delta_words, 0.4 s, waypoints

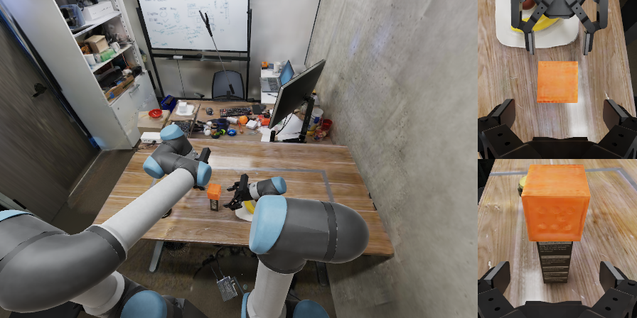R -55 855 526, -81 57 14, 17 0 99, 85. L -146 738 542, 34 94 -6, -17 0 -99, 85. Camera 979, 0 74 68, 100 -1 0

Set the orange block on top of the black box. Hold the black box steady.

done
